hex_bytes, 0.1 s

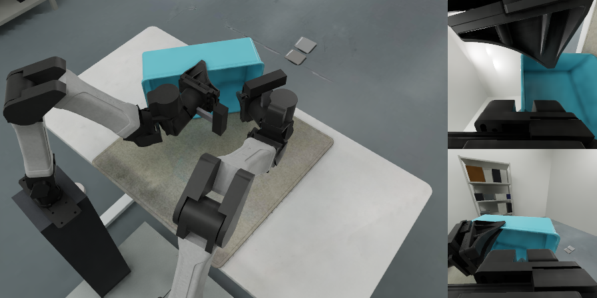R 39 756 692, -47 6 88, 88 3 47, 0. L -56 700 744, 55 -6 83, -5 99 11, 5. Camera 932, 0 82 57, 100 0 0

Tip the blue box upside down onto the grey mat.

8048088268048037F4FFF8098167F97F980380AFFF
